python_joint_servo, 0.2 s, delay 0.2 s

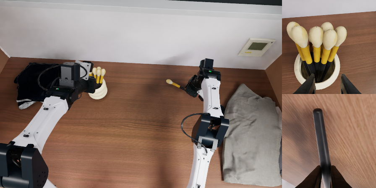R joints -9 152 144 -67 -14 112, 567 -293 49, 28 20 -94, -85 50 -14, 11. L joints -6 104 83 -23 5 0, 505 189 193, 71 -16 -69, -15 -99 7, 29. Camera 65 -45 903, 47 0 -88, 5 -100 2
right.servo_j([-0.149, 2.659, 2.512, -1.162, -0.243, 1.962])
right.gripper.move(0.011)
left.servo_j([-0.099, 1.810, 1.447, -0.399, 0.095, -0.001])
left.gripper.move(0.029)

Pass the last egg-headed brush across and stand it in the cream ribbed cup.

right.servo_j([-0.092, 2.563, 2.520, -1.276, -0.420, 1.872])
right.gripper.move(0.000)
left.servo_j([-0.105, 1.667, 1.279, -0.292, 0.165, -0.176])
left.gripper.move(0.043)
